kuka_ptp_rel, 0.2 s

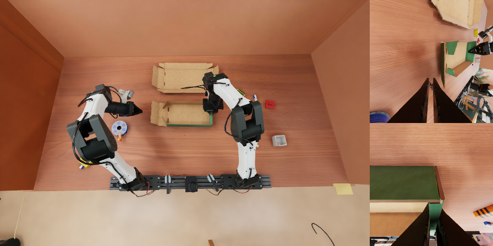R joints 19 130 102 -74 -4 19, 359 -120 29, -23 -1 -97, -3 -100 2, 8. L joints 19 115 78 -60 42 28, 357 261 72, 15 -65 -74, -14 -76 64, 7. Camera 39 25 878, 30 0 -95, -1 -100 0

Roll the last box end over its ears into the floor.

R: GRIP(0.0)
L: PTP_REL {A1 -1.04, A2 4.30, A3 -1.83, A4 2.50, A5 2.85, A6 1.76}
L: GRIP(7.4)
